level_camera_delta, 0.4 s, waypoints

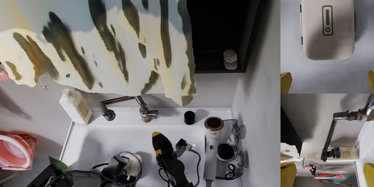R -72 855 422, -39 1 92, 0 100 -1, 82. L -255 1083 358, 13 92 36, 94 0 -35, 94. Camera 1035, -13 79 61, 99 16 0

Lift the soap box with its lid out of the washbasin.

R499499499500499500501 L508527518501500500501
